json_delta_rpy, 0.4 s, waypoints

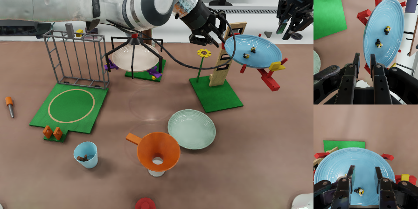R 470 -440 382, 0 0 -100, -97 -25 1, 30. L 463 -231 353, 6 -72 -69, 4 -69 72, 17. Camera -134 6 728, 65 -4 -76, -2 -100 3

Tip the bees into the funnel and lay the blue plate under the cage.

{"right": {"position": {"x": -0.1, "y": 0.4, "z": 0.8}, "rotation": {"roll": -0.1, "pitch": -0.3, "yaw": 0.4}}, "left": {"position": {"x": 7.0, "y": -14.9, "z": -18.0}, "rotation": {"roll": 1.5, "pitch": 0.9, "yaw": 0.3}, "grip": 0.19}}
